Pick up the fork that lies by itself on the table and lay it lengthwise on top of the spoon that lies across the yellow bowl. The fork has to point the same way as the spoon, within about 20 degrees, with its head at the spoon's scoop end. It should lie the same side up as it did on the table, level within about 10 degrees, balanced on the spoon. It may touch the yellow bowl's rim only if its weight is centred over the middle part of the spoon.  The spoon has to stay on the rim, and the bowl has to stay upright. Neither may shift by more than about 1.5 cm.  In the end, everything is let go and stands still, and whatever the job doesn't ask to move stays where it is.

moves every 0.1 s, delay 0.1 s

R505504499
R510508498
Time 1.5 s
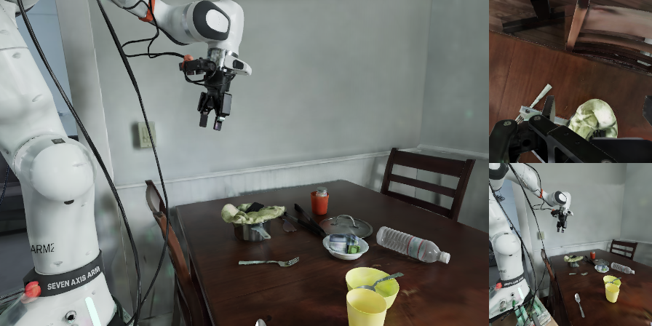C514 R473525458476597490445495583089e407446380

R525519494500502500500
R539530491499504501500
R555543486498508502500
R565552484497511503500
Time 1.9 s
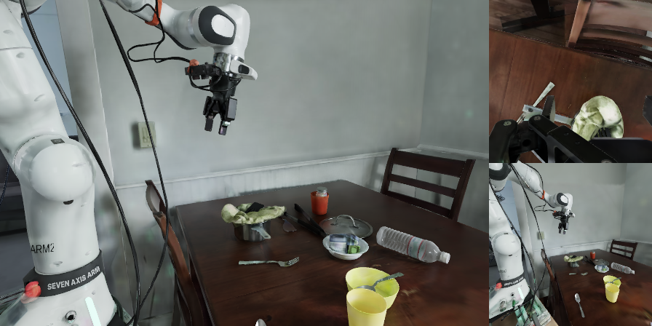C514 R481531456475596491449495586089e411447383

R569558483496516504500
R571560484495519506500
R571559487495522507500
R570559491495526508500
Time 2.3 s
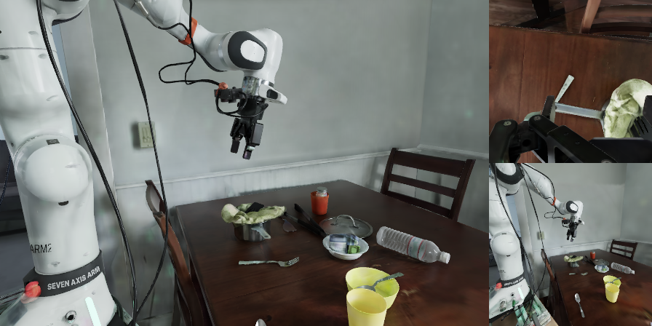C514 R497547450470595492462496592089e423448390

R568561495496528508500
R566563496496528508500
R563567496497527508500
R560570497497525508500
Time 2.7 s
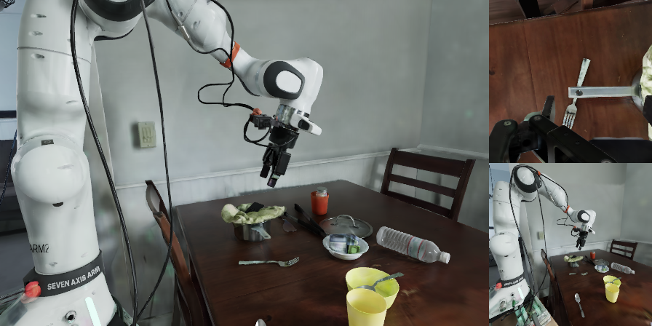C514 R516569445460592498490498600089e443457400

R550570498498521507500
R542570500499518506500
R528561503499513504500
R518552504499509502500
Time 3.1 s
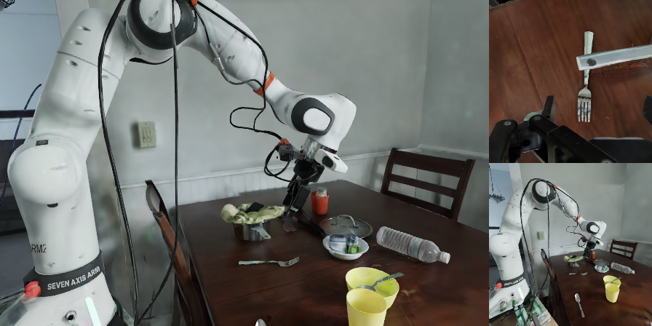C514 R527590442454589504508500600089e459469406

R509536506499506501500
R505522507500504500500
R504509507500503500500
R504501507
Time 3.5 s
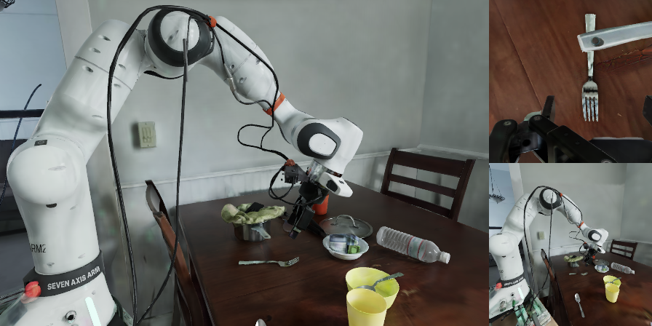C514 R528601441453588505511501599089e464475408

R504498507
R504498507
R503499506
R503500505
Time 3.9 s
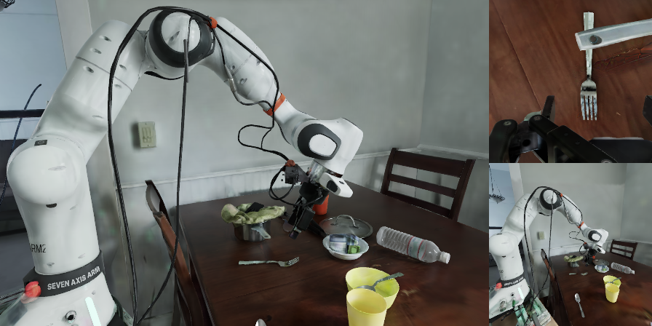C514 R529600442453588505512500599089e464475408

R502500503
R501501502
hold
hold
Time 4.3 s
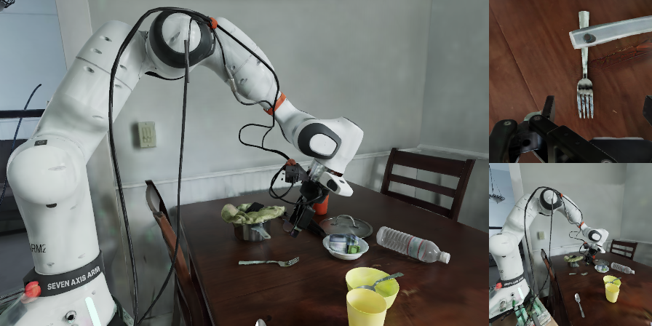C514 R530600443453588506513500599089e465475408

hold
hold
hold
hold
R496504499500500500460
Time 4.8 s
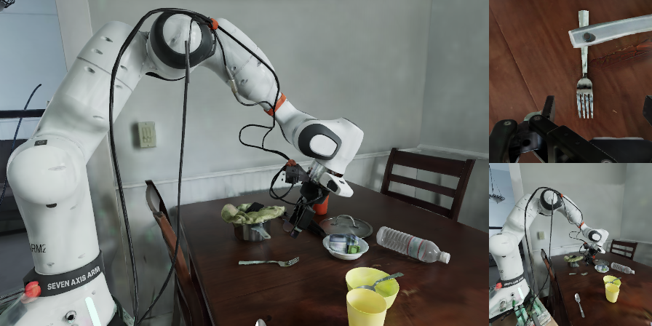C514 R530600443453588506513500599089e465476408

R493508500500500500460
R485522500500500500460
R478534500500500500460
R473543500500500499465
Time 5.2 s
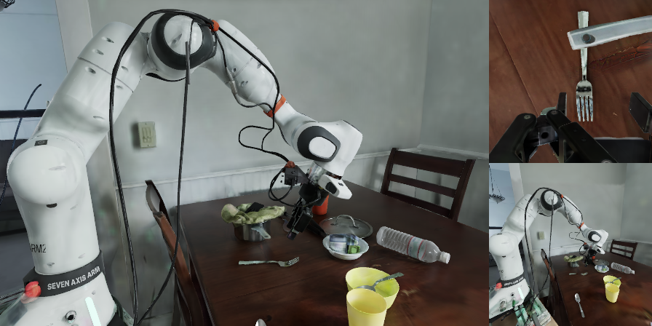C514 R527604444453588506514501599058e465477409

R471546499500499499475
R473541499501499499484
R476536498501499499494
R481528498
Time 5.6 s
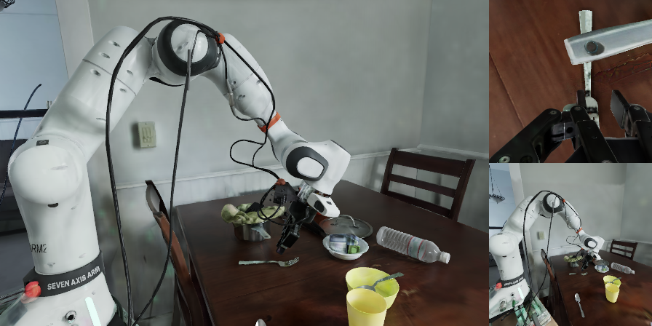C514 R520617445452588506515502599032e466479411

R485522497502498498500
R489515497502498498500
R491510497502498498500
R494505497502498499500
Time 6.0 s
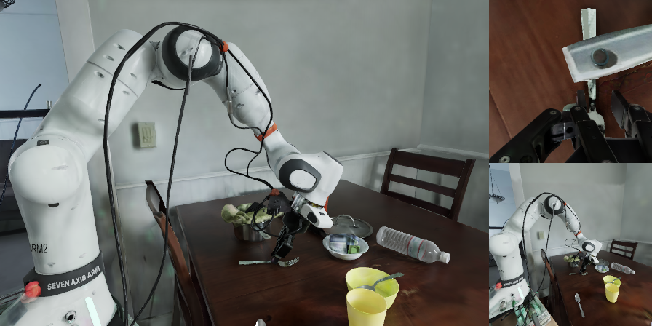C514 R517623445452588506515502599032e467481413

R495503497502498499500
R496501497502498499500
R497501497502497499500
R497501497502497498500
R497501497502497498500
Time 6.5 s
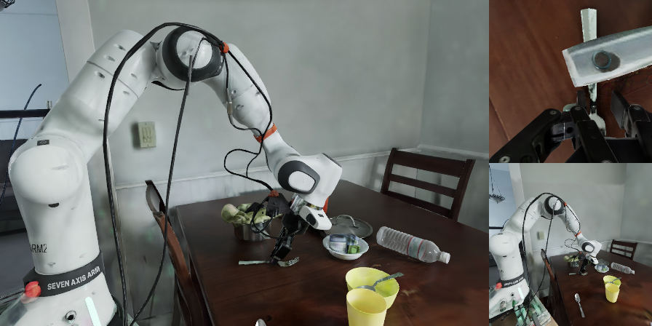C514 R517624445452588506515502599032e467481413

R496501497
R496499498
R497497499
R498496499
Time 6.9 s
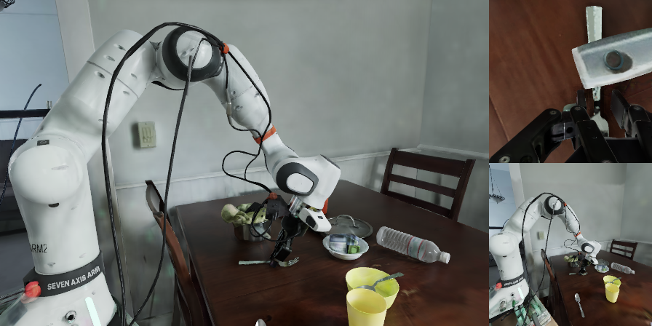C514 R516625445453588506513500599032e467481413

R498496500
R499496500
R500497500
hold
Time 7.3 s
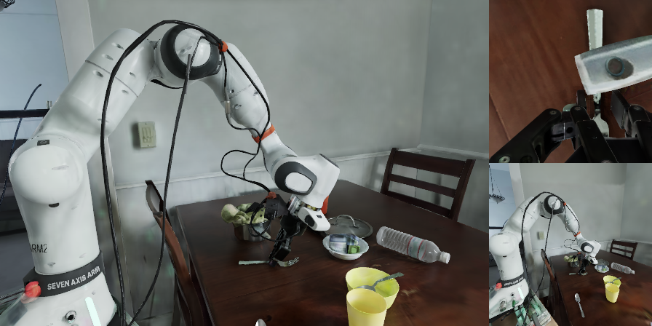C514 R516624445454588506513500599032e466480413

hold
hold
hold
hold
R501501500500501501468
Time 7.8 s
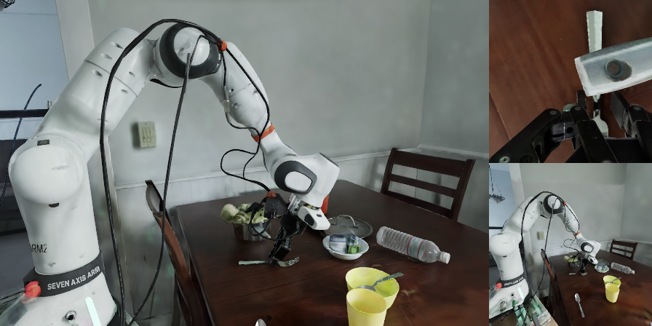C514 R515624445454588506513500599032e466479412

R501501500500501501468
R501501500500501501471
R501501499499500501480
R501501499499500501489
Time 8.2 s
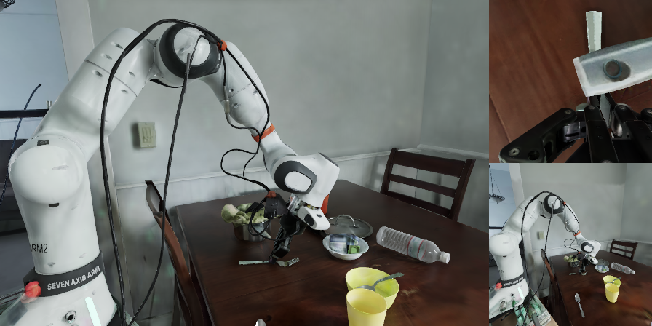C514 R515624445454588506513500599010e466480412

R501501499499500501491
R501501499499500501491
R501501499499500501491
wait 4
R504497496
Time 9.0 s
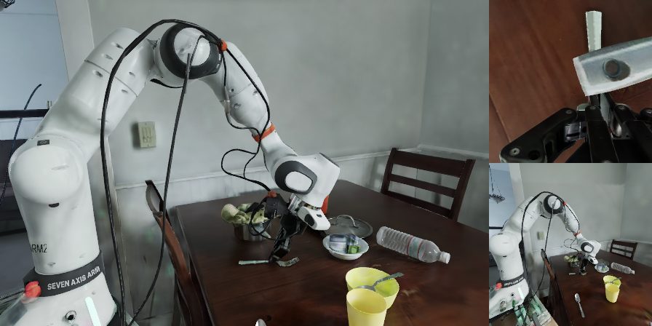C514 R515623445453588506513500599010e466480412

R507493493
R516484482
R524475472500500499491
R532469464500515499491
